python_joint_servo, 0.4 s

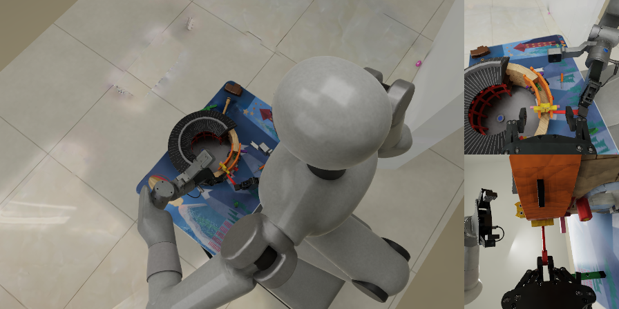R joints -19 12 -40 -55 81 5 57, 186 43 105, 61 80 -1, -3 1 -100, 7. L joints -28 48 66 -91 -18 -1 -53, 273 53 190, -15 -78 -61, -98 18 2, 61. Camera 14 285 1431, 19 -23 -95, -78 -63 0
right.servo_j([-0.332, 0.211, -0.691, -0.957, 1.421, 0.084, 0.993])
right.gripper.move(0.007)
left.servo_j([-0.494, 0.831, 1.152, -1.580, -0.318, -0.026, -0.931])
left.gripper.move(0.061)

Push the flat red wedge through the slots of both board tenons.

right.servo_j([-0.306, 0.211, -0.684, -0.948, 1.427, 0.100, 0.988])
right.gripper.move(0.000)
left.gripper.move(0.060)
